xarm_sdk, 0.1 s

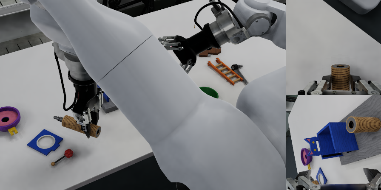R 530 -25 122, 38 76 -53, -23 -48 -85, 88. L 467 190 58, 1 0 -100, -57 82 -1, 30. Camera -211 454 807, 64 -39 -66, -52 -85 0
right.set_servo_cartesian([530.1, -25.4, 121.6, -122.0, -0.1, -26.4])
right.set_gripper_position(850)
left.set_servo_cartesian([467.1, 190.4, 57.6, -179.4, 0.4, -145.4])
left.set_gripper_position(289)

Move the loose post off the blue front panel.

right.set_servo_cartesian([530.2, -25.5, 121.8, -122.0, 0.0, -26.3])
left.set_servo_cartesian([456.3, 181.4, 38.3, -179.7, 0.1, -159.0])
left.set_gripper_position(0)
